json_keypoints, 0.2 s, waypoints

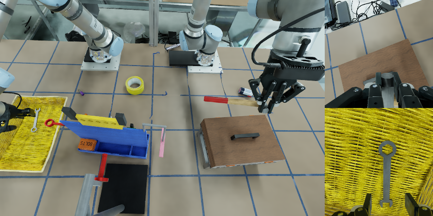R 509 -633 76, -31 -6 -95, 21 -98 -1, 51. L 641 348 427, 46 7 -89, -24 -95 -20, 19. Camera 860 13 813, -48 5 -87, 1 100 5
{"right": {"points": [546.5, -626.2, 189.9, 502.1, -598.9, 76.2, 516.9, -668.0, 75.8]}, "left": {"points": [586.1, 338.9, 533.6, 636.6, 329.2, 423.5, 645.7, 365.9, 431.2]}}

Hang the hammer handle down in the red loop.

{"right": {"points": [546.2, -625.8, 189.7, 501.8, -599.0, 75.9, 516.6, -667.5, 75.6]}, "left": {"points": [572.5, 292.4, 586.4, 641.9, 289.3, 488.0, 648.2, 307.4, 494.0]}}
